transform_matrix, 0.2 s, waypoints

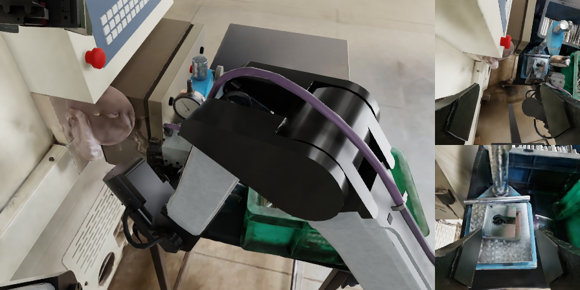R 333 102 92, 95 -17 -27, -16 -99 3, 75. L 275 257 427, 82 -1 -58, 1 -100 2, 87. Camera -78 37 617, 68 3 -73, 8 -100 3
right matrix: 0.267 -0.164 0.950 0.333 -0.011 -0.986 -0.167 0.102 0.964 0.034 -0.265 0.092; gripper: 0.075
left matrix: 0.576 0.008 0.817 0.275 0.023 -1.000 -0.006 0.257 0.817 0.023 -0.576 0.427; gripper: 0.087

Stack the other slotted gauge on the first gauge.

right matrix: 0.235 -0.109 0.966 0.308 -0.066 -0.993 -0.096 0.110 0.970 -0.041 -0.241 0.144; gripper: 0.076
left matrix: 0.575 0.008 0.818 0.275 0.023 -1.000 -0.007 0.257 0.818 0.023 -0.575 0.427
